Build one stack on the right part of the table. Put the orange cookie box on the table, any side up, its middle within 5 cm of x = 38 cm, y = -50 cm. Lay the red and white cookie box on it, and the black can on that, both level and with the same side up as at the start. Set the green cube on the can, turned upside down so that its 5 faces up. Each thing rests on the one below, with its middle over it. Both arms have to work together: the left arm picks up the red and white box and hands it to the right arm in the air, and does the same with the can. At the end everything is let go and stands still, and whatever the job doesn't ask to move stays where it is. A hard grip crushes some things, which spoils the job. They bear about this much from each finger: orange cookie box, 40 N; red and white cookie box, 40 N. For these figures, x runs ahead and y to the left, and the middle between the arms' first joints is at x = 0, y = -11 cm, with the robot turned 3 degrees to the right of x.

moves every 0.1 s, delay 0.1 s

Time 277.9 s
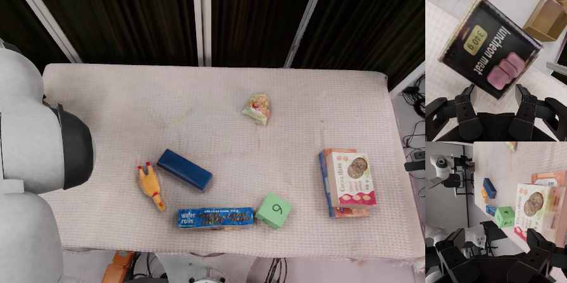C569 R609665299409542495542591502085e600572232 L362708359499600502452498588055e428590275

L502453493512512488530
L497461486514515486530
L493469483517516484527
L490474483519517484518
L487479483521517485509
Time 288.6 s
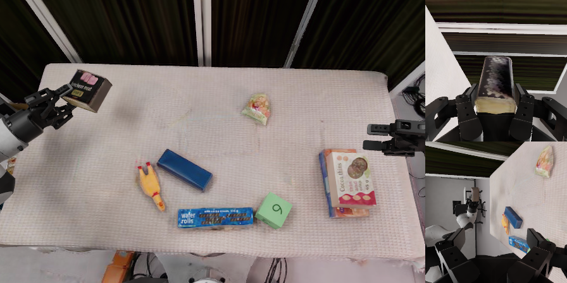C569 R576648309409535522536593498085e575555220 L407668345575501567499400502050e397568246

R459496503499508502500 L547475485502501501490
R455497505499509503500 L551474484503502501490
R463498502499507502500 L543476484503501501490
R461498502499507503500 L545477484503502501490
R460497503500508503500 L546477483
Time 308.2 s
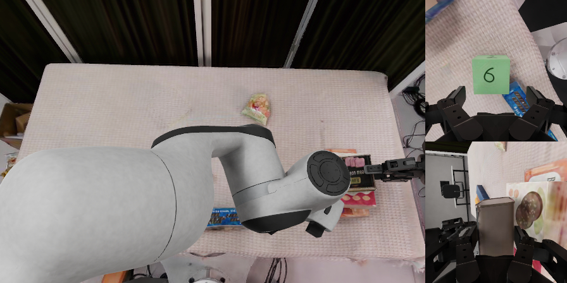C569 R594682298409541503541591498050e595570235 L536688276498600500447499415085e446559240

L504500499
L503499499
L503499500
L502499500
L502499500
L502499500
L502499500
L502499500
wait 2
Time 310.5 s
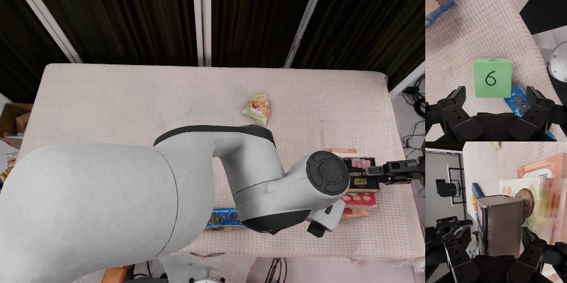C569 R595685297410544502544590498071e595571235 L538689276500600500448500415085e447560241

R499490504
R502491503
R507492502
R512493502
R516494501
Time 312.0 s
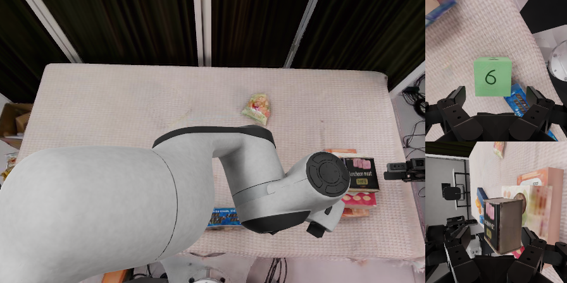C569 R606678298409541506541591499071e599572234 L538688276500600501448500415085e447559240

R507440497497498498515
R506435496497499498512
R505434495497499497500
R503454494496500497500
R501473494496500498500
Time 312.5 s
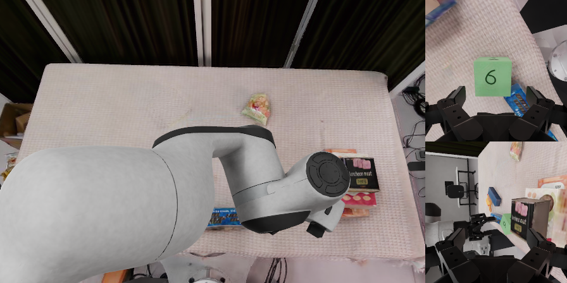C569 R609658299409540505540591501085e595567230 L538688276500600501448500415085e447559240

R499490495496500499500
R498499495496500500500
R498502495496500500500
R498502495497500500500
R498502495497500500500
R498502495497500500500
R498502495497500500500
R498502495497500500500
R498501496497500500500
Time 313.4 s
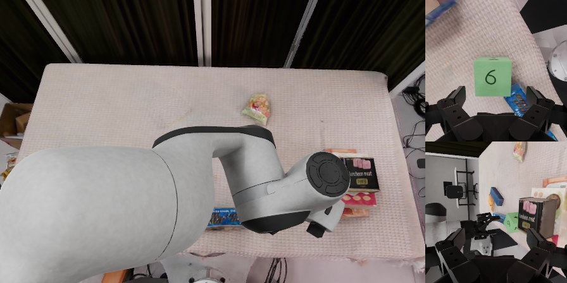C569 R609653298409542505542591500085e593565228 L538688276500600501448500415085e447559240

R499500497
R499500498
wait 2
L501505501
L502509503
L503521503
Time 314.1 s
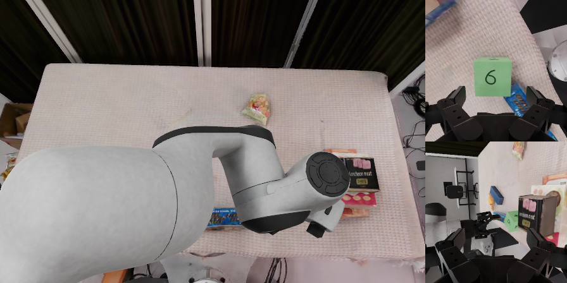C569 R609653297409541504541591498085e593565228 L538689276500600500448500415085e447560241

L503532504
L503540503
L504544501
L505537501
L506529502
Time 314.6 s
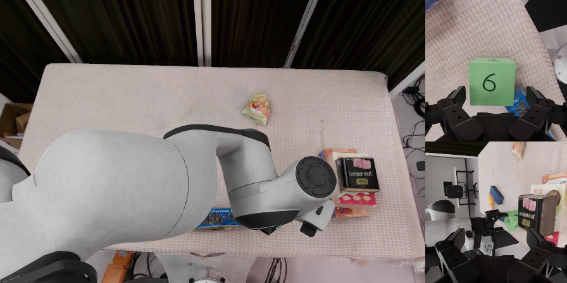C569 R609653297409541504541591498085e593565228 L537699276500600499449499414085e449564247

L507519504
L507512507502502500500
L507506508502502500500
L507503508503502501500
L506501508503502501460
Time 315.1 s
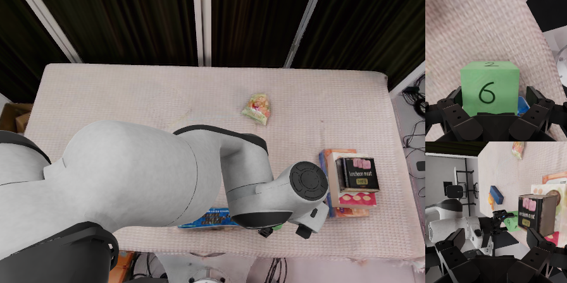C569 R609653297409541504541591498085e593565228 L537706275500600497449498414085e451568251

L506501507503502501460
L505501506503502501460
L505502506503502501460
L504502506503502501460
L504502506502502501460
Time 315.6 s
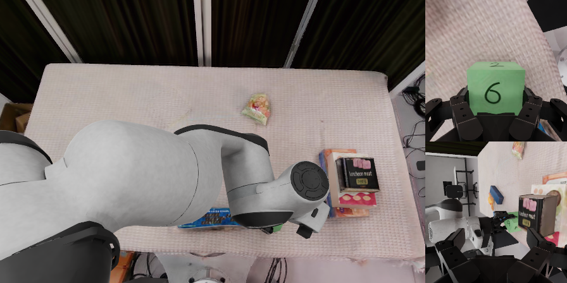C569 R609653297409542504542591498085e592565228 L537706275501600498448499414064e451568251

L504502506502502501460
L504502506502502501490
L504502506502502501490
L504502506502502501490
L504502506502502501490
L504493506
L502486504501500500490
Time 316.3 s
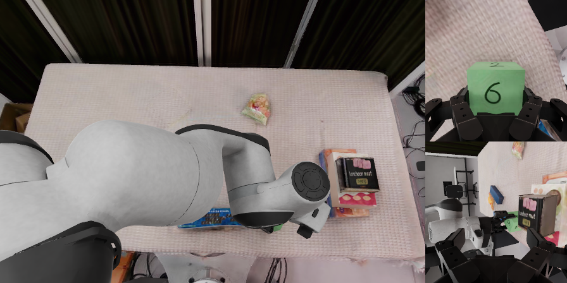C569 R609653297409542504542591498085e592565228 L538706276501600499447499415064e452568251

L500481503
L498478501
L496477499
L494478498
L493479498500500502490
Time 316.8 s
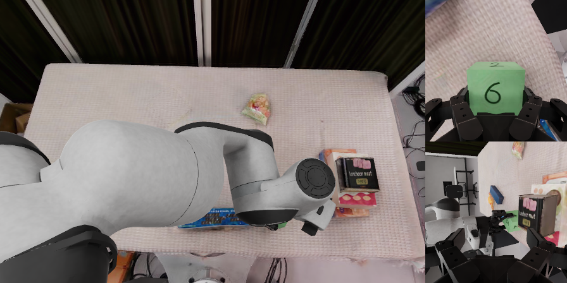C569 R609653297409542504542591498085e592565228 L540702277502600500448501414064e451567250

L492480498
L491481497
L491482497499500501490
L491486497
L490489496
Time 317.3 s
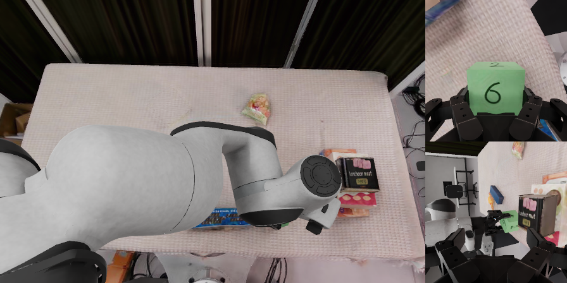C569 R609653297409542504542591498085e592565228 L541697278503600501450502414064e450565248

L489492495
L489494494498502502490
L489494494499502502490
L489494494499502502490
L489494494
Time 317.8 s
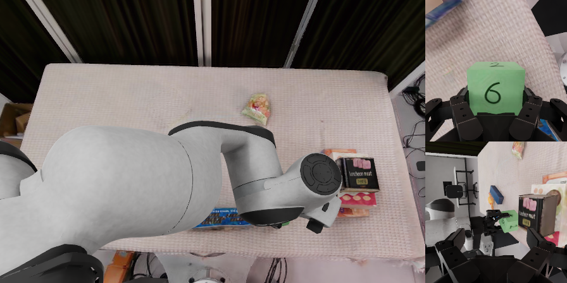C569 R609653297409542504542591498085e592565228 L541697278503600501450502414064e450564247

L489494494
L489494494
L489494494
L490494496
L492495498
L495497499
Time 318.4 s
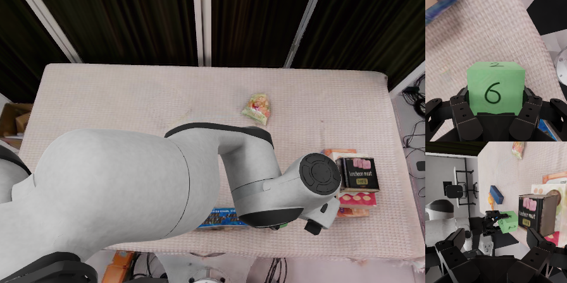C569 R609653297409542504542591498085e592565228 L539696277502600500449501414064e449564246

L498499499
hold
hold
hold
L500490500498493495490
L499481501496487491490
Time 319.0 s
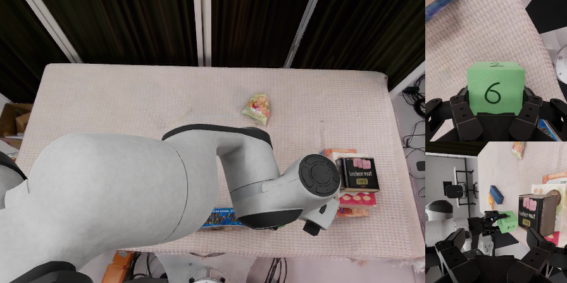C569 R609653297409542504542591498085e592565228 L538695277502600500449501414064e448562244

L496473504495482487490
L493469508496480485490
L488470511496479484490
L485472512496479484490
L482475514496479485490
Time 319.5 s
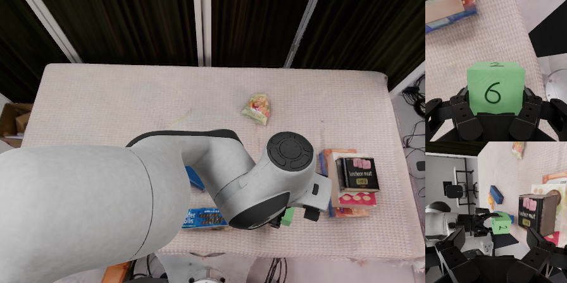C569 R609653297409542504542591498085e592565228 L538685277519598492470497405064e442558238

L480477516496479486490
L479480519495479486490
L479481521494479486490
L480482522493480485490
L482479522491480484490
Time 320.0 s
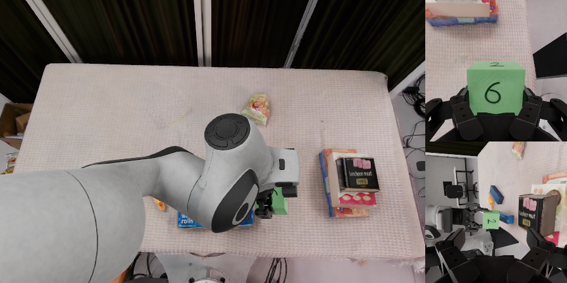C569 R609653297409542504542591498085e592565228 L530678282537592490495491400064e433553229

L486476520489480481490
L488473518487480480490
L489471517486480479490
L490471516485479479490
L490470516485479480490
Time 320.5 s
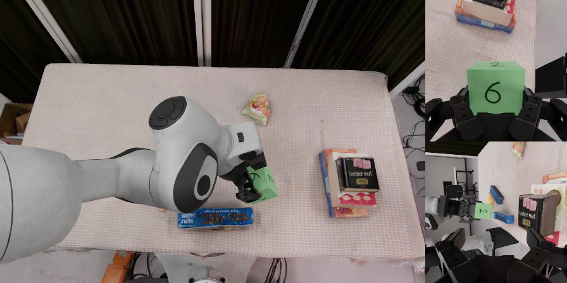C569 R609653297409542504542591498085e592565228 L521673289553584489516477404064e417556233

L489470516484479480490
R486497503500500502500 L491472514485482482490
R471493506501501503500 L492474513486484484490
R458490510501501505500 L493476512487485485490
R464490509501502504500 L497481508490489489490
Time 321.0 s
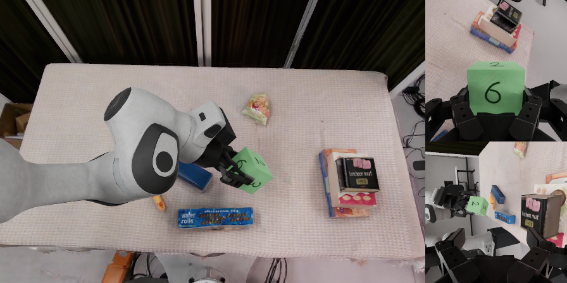C569 R605653298408540503540592498085e591564228 L515666295570570489529458414064e399561236

R462491510501502504500 L496483509489490489490
R460490511500503504500 L494483510488490489490
R455490512500504505500 L492483512487489488490
R465493510500504504500 L493485510489491490490
R463494510500503504500 L492484511488491490490
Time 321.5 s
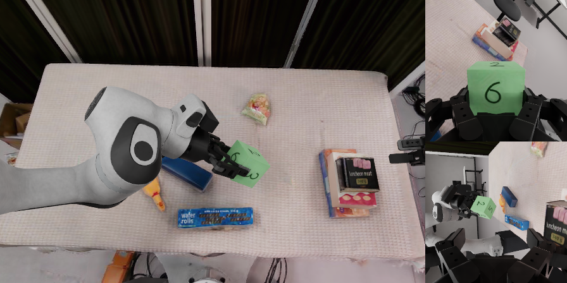C569 R590649301406534503534594499085e585561227 L512662298578561490533446423064e391566235

R461494510500503505500 L492484511487491489490
R456494512500503506500 L490483513486490488490
R465496510500503504500 L492485511489492490490
R463497510499503504500 L492484513488492490490
R461497511499503505500 L491483513487492489490
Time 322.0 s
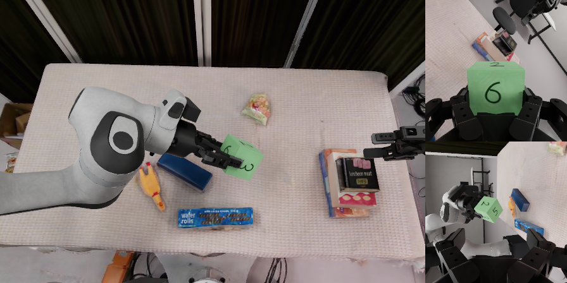C569 R577648303404529504529596500085e580558226 L508658300585553491534434433064e384570234

R456497513500503506500 L490482515485491488490
R465498511500502504500 L492484514488493490490
R463499511499502504500 L491483516488493490490
R461498512499502505500 L491483517487492489490
R456497513500502506500 L489482518485492488490
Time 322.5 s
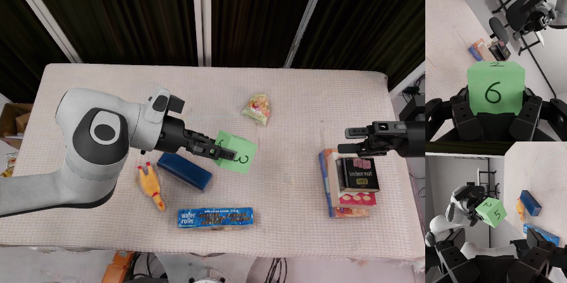C569 R563647306403523504523597500085e577557226 L504655302590543491532423444064e378574233

R466498511500502505500 L491485516488493490490
R464498511499502504500 L490485517487494490490
R462498512500502505500 L489484517486493489490
R457497513500501506500 L487484519484493488490
R466498511500501504500 L489486517487494490490
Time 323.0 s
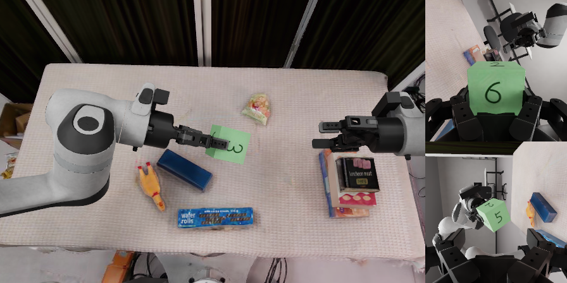C569 R549647309401516504517599500085e574557227 L500652305594533493527414457064e374578232

R464499511500501504500 L488487517487494490490
R462498512500501505500 L488487518486494489490
R457498514500501506500 L486487519484494488490
R466498512500501505500 L488489517487495490490
R464499512500500505500 L487491517487495490490
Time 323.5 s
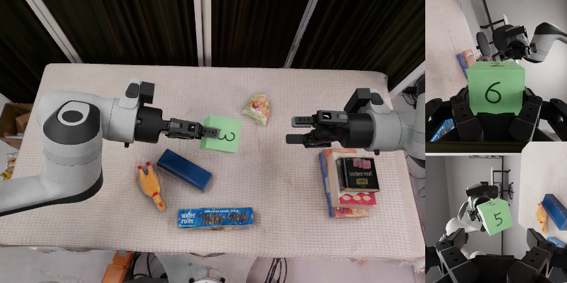C569 R534647311401511503511599500085e571556228 L496648309597523495520406471064e370581231

R462499514500500505500 L486492518486495489490
R460500515500500506500 L485493519485496488490
R466501514500500506500 L487494517487496490490
R469502513500500506500 L488495516488497490490
R475502513500500505500 L490496515488497491490
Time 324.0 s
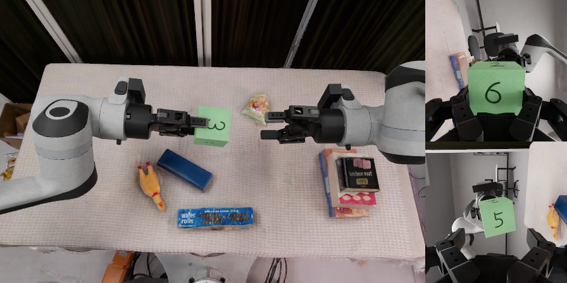C569 R520646313400507501507600500085e568557230 L492647313599512498512402484064e367585231

R478502514500500505500 L491498514489498492490
R480502513500500505500 L492499514490498493490
R483501514500501505500 L494499513491498494490
R485501514501501504500 L495499512492498495490
R487501514501501504500 L496499511493499495490
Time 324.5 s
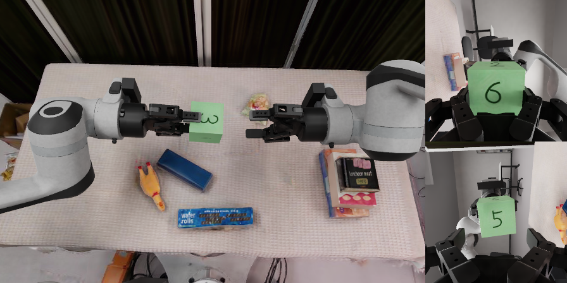C569 R513646314400504500504600499085e567557232 L489647315600506499506400492064e365588231

R488500513501500504500 L496500510493499495490
R488500513501500504500 L496500511493499495490
R488500514501500504500 L496500511493499495490
R491500514501501503500 L497500510494499496490
R494500514502501503500 L498500509495500497490
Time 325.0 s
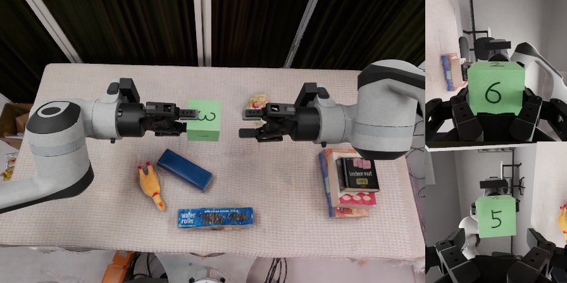C569 R509646314400502499502600498085e567558233 L488646316600503500503400495064e364590231

R496500514502501503500 L499500509495500497490
R497500514502501503500 L499501508495500498490
R498500513501501503500 L499501508495500498490
R497500513501501503500 L499501508496500498490
R497500513501501503500 L499501508496500498490
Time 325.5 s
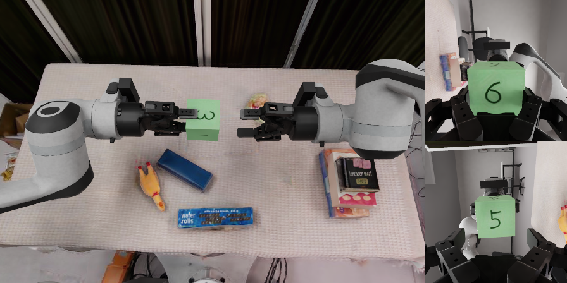C569 R509646315400502499502600498085e567558234 L487646316600502500502400496064e363590231

R497500513501501503500 L499501508496500498490
R497500513501501503500 L499502508496500498490
R497500513501501503500 L500502508496500498490
R498500511 L500502508496500498490
R499501508 L500501508496500498490
R500501505 L500501508496500498490
R501500502 L500501508496500498490
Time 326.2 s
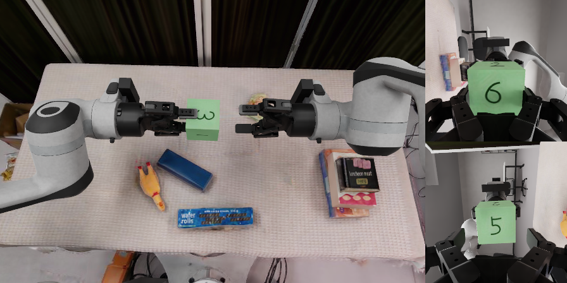C569 R508646318400500499500600499085e568559236 L487646316600502500502400497064e363590231

L500501508496500498490
L500501508496500498490
R501498500 L500501508497500498490
R501498500 L501501506
L501501503
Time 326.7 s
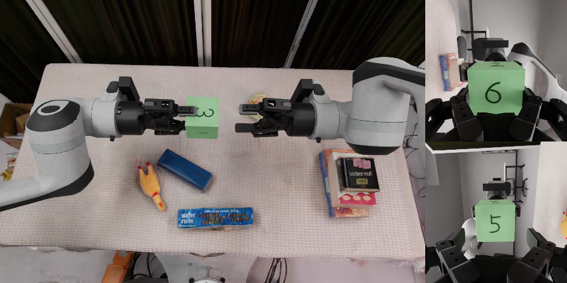C569 R508647318400499499499600499085e568560237 L487646317600501501501400499064e363591232

hold
hold
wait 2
R499499500
R497500501
R485500501
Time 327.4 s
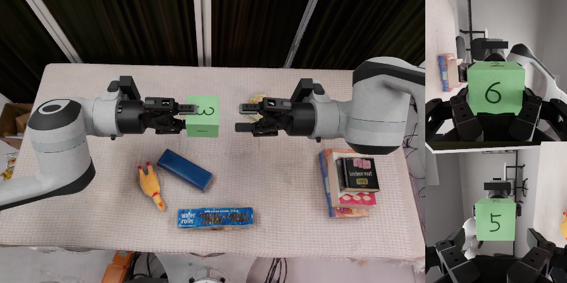C569 R508647318400499500499600499085e568560237 L487646318600500501500400500064e363592233

R476500501
R476501500
R475503498
R477504497
R480504497
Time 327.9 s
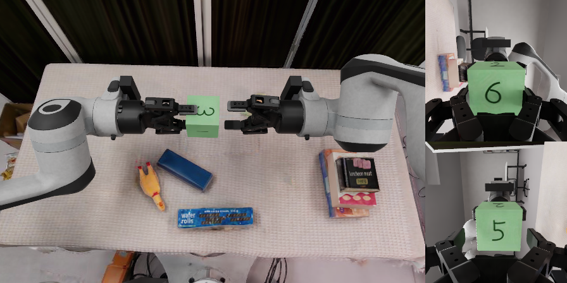C569 R501645319400499499499600500085e567560237 L487647318600500500500400500064e363592233

R482505497
R486505497
R488505496
R489505496
R489505496
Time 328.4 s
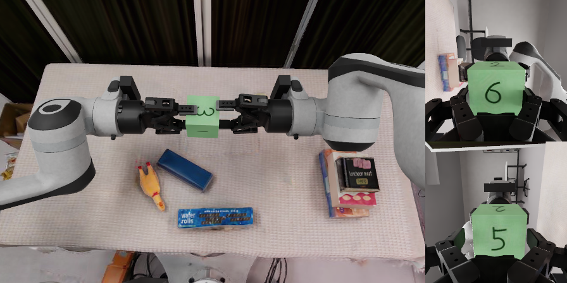C569 R495645319400499499499600500085e565560237 L487647318600500500500400500064e363592233

R489505496
R489504496
R492504496
R495504496
R497505496500501499460
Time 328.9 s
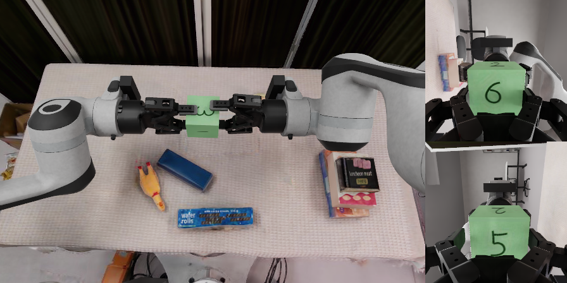C569 R492645319400498499498600499085e564560238 L487647318600500500500400500064e363592233

R498505497500501499460
R498504496500500499460
R498503497500500499460
R497500496500499499460
R497500496500499499460
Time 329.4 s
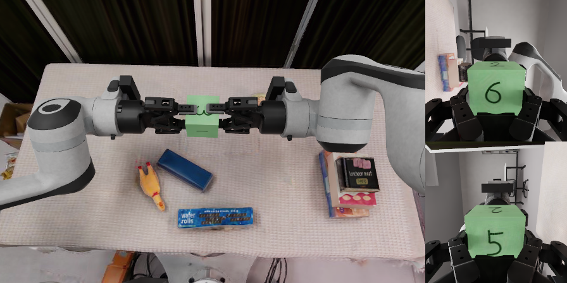C569 R492647319400499500499600499064e564560238 L487647318600500500500400500064e363592233

R497500496500499499460
R497500496
R497500496
R497500496
R497500496
R497500496
R498500496
R498500496
